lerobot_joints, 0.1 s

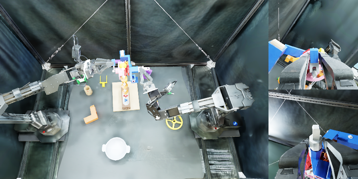R joints 4 3 25 -115 88 -155, 157 -57 385, 88 32 36, 37 2 -93, 24. L joints 35 -23 37 -139 32 101, 176 76 417, 22 -95 21, -79 -5 61, 15. Camera -251 -6 1043, 43 -2 -90, -2 -100 2
{"right_j1.pos": 4.5, "right_j2.pos": 3.1, "right_j3.pos": 24.6, "right_j4.pos": -115.1, "right_j5.pos": 87.6, "right_j6.pos": -154.7, "right_grip.pos": 39, "left_j1.pos": 34.5, "left_j2.pos": -23.2, "left_j3.pos": 36.8, "left_j4.pos": -139.2, "left_j5.pos": 31.9, "left_j6.pos": 100.9, "left_grip.pos": 25}

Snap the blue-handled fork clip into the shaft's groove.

{"right_j1.pos": 4.5, "right_j2.pos": 3.1, "right_j3.pos": 24.6, "right_j4.pos": -115.1, "right_j5.pos": 87.6, "right_j6.pos": -154.7, "right_grip.pos": 30, "left_j1.pos": 34.0, "left_j2.pos": -23.0, "left_j3.pos": 36.9, "left_j4.pos": -140.0, "left_j5.pos": 31.6, "left_j6.pos": 102.1, "left_grip.pos": 0}
